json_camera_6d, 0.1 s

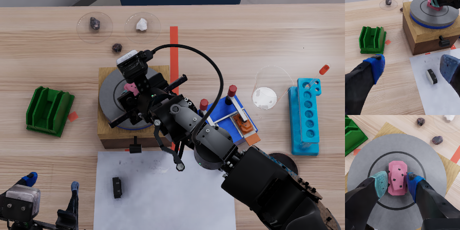R -77 -49 835, -41 -27 87, 81 -54 21, 24. L -202 112 721, 21 -70 68, 97 20 -9, 66. Camera 901, 0 -36 -93
{"right": {"position": [-0.077, -0.049, 0.835], "rotation": [-0.413, -0.796, -0.442, 0.814, -0.541, 0.213], "gripper": 0.024}, "left": {"position": [-0.202, 0.112, 0.721], "rotation": [0.076, -0.681, -0.729, 0.975, 0.204, -0.089], "gripper": 0.066}}

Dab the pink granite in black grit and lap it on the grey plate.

{"right": {"position": [-0.071, -0.055, 0.822], "rotation": [-0.408, -0.804, -0.432, 0.822, -0.530, 0.208], "gripper": 0.000}, "left": {"position": [-0.202, 0.112, 0.721], "rotation": [0.077, -0.680, -0.729, 0.975, 0.204, -0.088], "gripper": 0.066}}
